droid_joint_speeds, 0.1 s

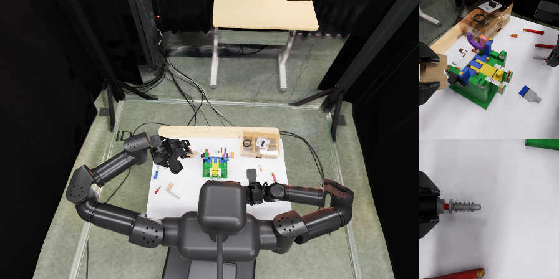R joints -66 -70 108 -142 -130 14 -69, 230 -177 42, 13 4 -99, 12 -99 -2, 23. L joints -103 76 -106 -125 5 -15 -52, 390 148 255, 20 -56 -81, -40 70 -59, 23. Camera -88 36 1337, 46 1 -89, 3 -100 1

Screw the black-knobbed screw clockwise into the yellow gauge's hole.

[-0.35, 0.83, 0.21, -0.08, -0.28, -0.75, -0.10, 1.00, 0.00, 0.00, 0.00, 0.00, 0.00, 0.00, 0.00, 1.00]
